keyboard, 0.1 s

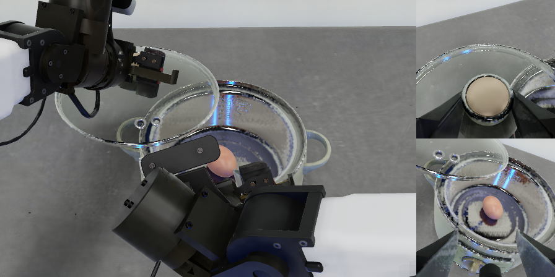R 4 434 333, -4 54 84, 96 -23 19, 57. L -101 414 529, 25 62 75, 94 3 -33, 46. Camera 617, 0 73 69, 100 0 0

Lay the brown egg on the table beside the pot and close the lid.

R> d2 r5 w17 k5 q2 l1 L> a24 w13 q3 x46
